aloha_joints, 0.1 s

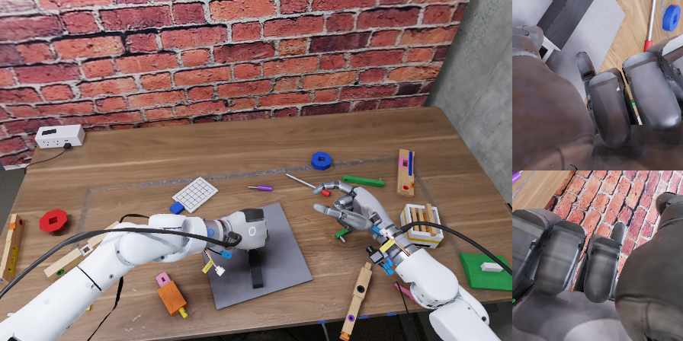R joints -81 -36 -2 -116 22 11 5, 478 -140 224, 24 97 -8, -93 26 25, 38, tips -60 -142 231, -57 -188 232, -26 -147 132, -5 -150 127, 11 -158 120. L joints 21 51 54 -108 90 -39 3, 500 20 69, 66 5 -75, 21 -97 12, 38, tips -75 145 218, -74 191 218, -34 149 119, -14 153 120, 4 157 115. Camera 41 66 873, 64 -10 -76, -15 -99 0
[0.364, 0.882, 0.943, -1.893, 1.573, -0.675, 0.046, 0.40, -0.075, 0.145, 0.218, -0.074, 0.191, 0.218, -0.034, 0.149, 0.119, -0.014, 0.153, 0.120, 0.004, 0.157, 0.115, -1.410, -0.628, -0.030, -2.030, 0.378, 0.190, 0.091, 0.40, -0.060, -0.142, 0.231, -0.057, -0.188, 0.232, -0.026, -0.147, 0.132, -0.005, -0.150, 0.127, 0.011, -0.158, 0.120]

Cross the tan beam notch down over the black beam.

[0.475, 0.932, 0.881, -1.940, 1.467, -0.548, -0.024, 0.43, -0.075, 0.145, 0.217, -0.074, 0.191, 0.218, -0.034, 0.149, 0.120, -0.014, 0.153, 0.120, 0.004, 0.157, 0.115, -1.410, -0.628, -0.030, -2.030, 0.378, 0.190, 0.091, 0.43, -0.060, -0.142, 0.231, -0.056, -0.187, 0.231, -0.026, -0.147, 0.132, -0.005, -0.150, 0.127, 0.011, -0.158, 0.120]
